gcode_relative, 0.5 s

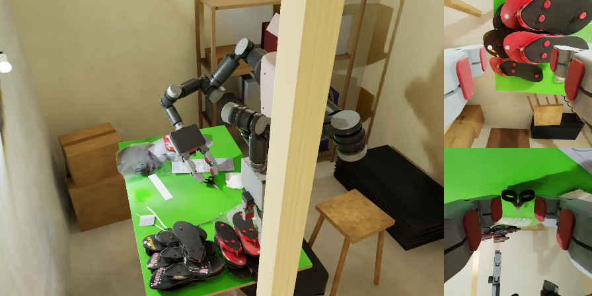R 345 -47 33, -25 78 -58, -96 -29 2, 49. L 330 427 167, -4 0 -100, 1 -100 0, 106. Camera 746 1242 1120, -28 -78 -56, -94 34 0

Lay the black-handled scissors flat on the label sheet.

T1 G91 G1 X5.8 Y-7.0 Z8.2 A-0.1 B-0.1 C-0.7 S48.5
T2 G91 G1 X0.0 Y0.0 Z0.0 A0.0 B0.0 C0.0 S106.0
